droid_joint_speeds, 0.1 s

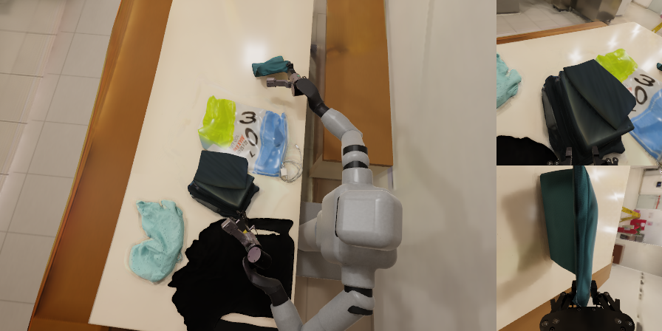R joints -17 39 44 -74 -51 31 32, 221 -852 154, 22 -83 -52, 15 -50 85, 20. L joints -36 40 57 -113 -83 41 25, 420 -26 200, 44 -64 -62, -65 -71 27, 32. Camera 356 110 1460, 2 -29 -96, -100 -9 0

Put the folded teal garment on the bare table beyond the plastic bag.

[-0.26, -0.28, 0.01, -0.46, -0.05, 0.18, 0.10, 1.00, 0.00, 0.00, 0.00, 0.00, 0.00, 0.00, 0.00, 0.56]
